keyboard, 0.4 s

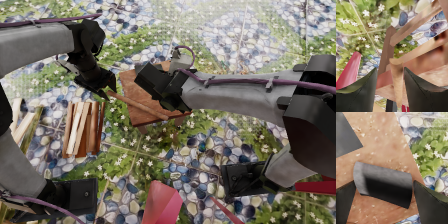R 44 556 248, 14 77 62, 98 -2 -21, 86. L -188 562 248, -1 99 -11, 48 10 87, 39. Camera 832, 4 95 31, 100 -4 0

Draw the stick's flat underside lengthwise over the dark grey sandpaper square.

R> a4 r47 w8 i2 q9 j2 x8 L> r14 w1
